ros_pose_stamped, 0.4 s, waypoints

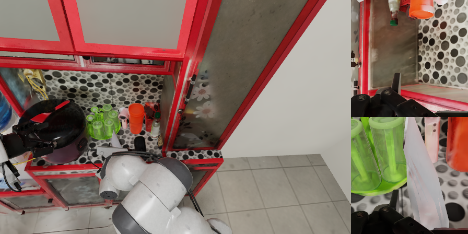R 573 61 89, 91 -5 -41, -9 -99 -7, 87. L 448 261 415, 62 -69 -37, 74 67 0, 88. Camera -2 -12 1095, 59 -21 -78, -13 -98 17
right_pose: {position: {x: 0.5731, y: 0.0609, z: 0.0895}, orientation: {x: -0.837, y: 0.056, z: -0.545, w: 0.006}}
right_gripper: {position: 0.0873}
left_pose: {position: {x: 0.4476, y: 0.2614, z: 0.4153}, orientation: {x: 0.336, y: 0.757, z: -0.229, w: 0.511}}
left_gripper: {position: 0.0876}

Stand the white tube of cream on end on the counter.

right_pose: {position: {x: 0.5721, y: 0.0599, z: 0.0930}, orientation: {x: -0.837, y: 0.054, z: -0.544, w: 0.004}}
right_gripper: {position: 0.0872}
